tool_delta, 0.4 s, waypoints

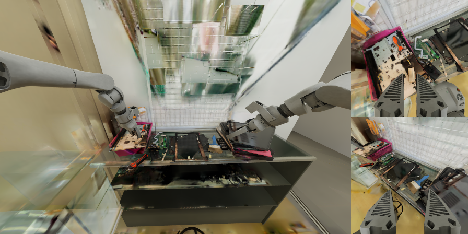R 345 341 500, -40 77 50, 79 1 61, 119. L -286 401 579, 2 92 39, 92 14 -36, 42. Base. Camera 572, -1 41 91, 100 2 0

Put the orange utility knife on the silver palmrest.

R500500500500500500499 L394566471490487543501
